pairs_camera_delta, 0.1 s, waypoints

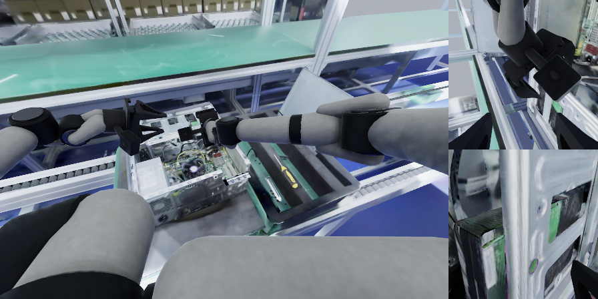R -72 -80 695, -33 -6 94, -25 -96 -15, 78. L -176 -73 508, 81 -4 58, -34 77 54, 48. Base. Camera 693, 0 -69 -72

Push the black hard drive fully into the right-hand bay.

R: position x=+10 y=+1 z=-42 rotation rx=-0.6 ry=+1.0 rz=+0.0 grip=-1 | L: position x=+1 y=-1 z=+0 rotation rx=+0.1 ry=+0.4 rz=-0.1 grip=+2 | base forward=+0 left=+0 turn_left=-0.1
